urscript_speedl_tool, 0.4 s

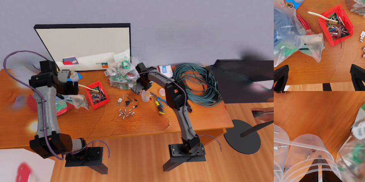R 50 930 655, -13 97 22, -68 -25 69, 5. L -361 680 458, -2 90 44, 100 0 4, 90. Camera 977, 1 83 56, 100 -1 0

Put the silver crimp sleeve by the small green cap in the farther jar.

speedl(in_tool([0.000, -0.001, -0.001, 0.00, 0.00, 0.00]), a=5) # right
rq_move(198) # right
speedl(in_tool([0.000, 0.000, 0.000, 0.00, 0.00, 0.00]), a=5) # left
rq_move(0) # left
